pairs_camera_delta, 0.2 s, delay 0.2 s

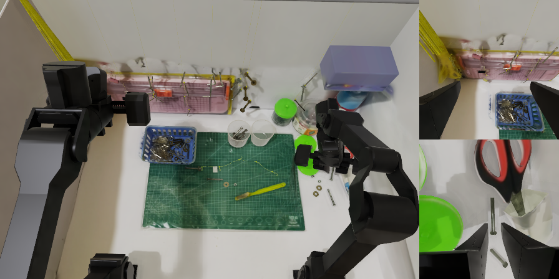R 356 93 802, 37 54 76, 85 12 -51, 15. L -210 -87 595, 0 -42 91, 100 1 0, 86. Camera 790, 0 -43 -90

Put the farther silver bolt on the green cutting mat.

R: position x=+3 y=+5 z=+2 rotation rx=+0.1 ry=+0.3 rz=+0.6 | L: position x=+0 y=+0 z=+0 rotation rx=+0.0 ry=+0.0 rz=+0.0
